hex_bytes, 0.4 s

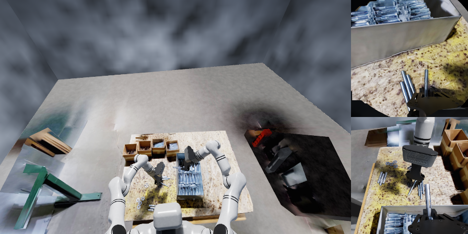R 52 1016 471, -54 84 -3, -7 0 100, 14. L -109 1203 436, 36 93 -11, -29 0 -96, 21. Camera 1224, 0 72 69, 100 0 0

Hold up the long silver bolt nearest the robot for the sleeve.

800800800800800800FFF7FA801840800800800AA0
